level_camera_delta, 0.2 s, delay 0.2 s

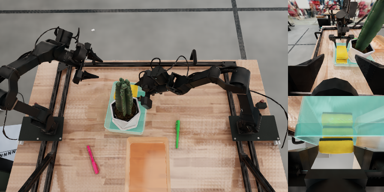R -60 927 485, -85 51 9, -11 -1 -99, 73. L -220 795 533, 88 47 -11, -13 0 -99, 79. Camera 1010, -2 90 45, 100 2 0

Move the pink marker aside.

R514486498500500500501 L498508483500504506460
